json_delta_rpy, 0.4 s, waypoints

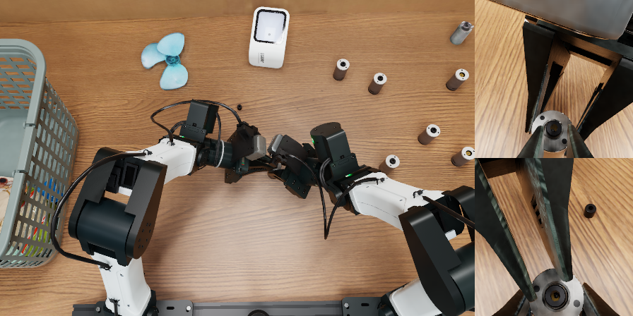R 311 -33 44, 32 65 -69, 89 -46 -2, 30. L 313 -12 65, -8 -90 -42, -99 2 13, 13. Camera 33 29 902, 33 3 -94, -1 -100 -4

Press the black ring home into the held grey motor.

{"right": {"position": {"x": 7.3, "y": -1.3, "z": 11.5}, "rotation": {"roll": -0.1, "pitch": -1.4, "yaw": -1.6}, "grip": 0.19}, "left": {"position": {"x": 5.2, "y": 6.0, "z": 32.1}, "rotation": {"roll": -2.4, "pitch": -3.5, "yaw": -1.0}}}
